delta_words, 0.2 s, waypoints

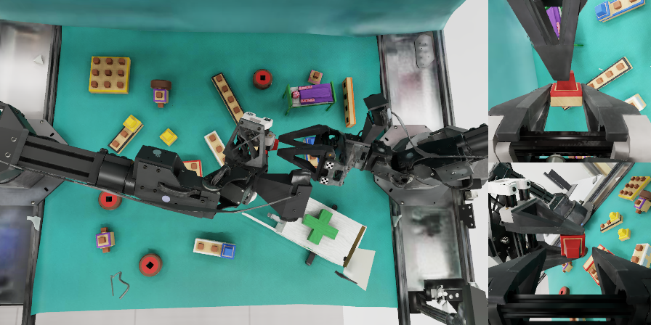R 107 584 140, -97 7 22, 20 76 62, 52. L 68 592 146, 45 71 54, -13 65 -75, 30. Camera 826, 5 98 18, 100 -5 0

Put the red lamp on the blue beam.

R right 0 tipaway 0 close 1 L up 7 near 1 tipright 1 close 30
